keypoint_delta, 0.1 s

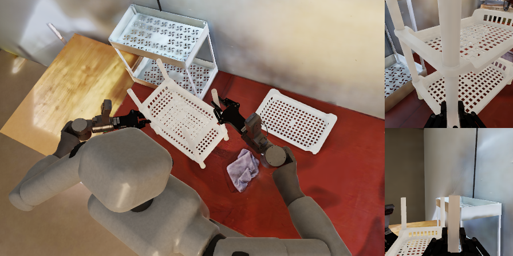R -113 936 562, -65 -29 70, 73 1 68, 18. L -413 1109 620, 95 26 18, 19 0 -98, 17. Camera 1240, -18 88 44, 98 20 0

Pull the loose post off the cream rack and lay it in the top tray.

R501485500505499505495499496 L500500500498500508501500492
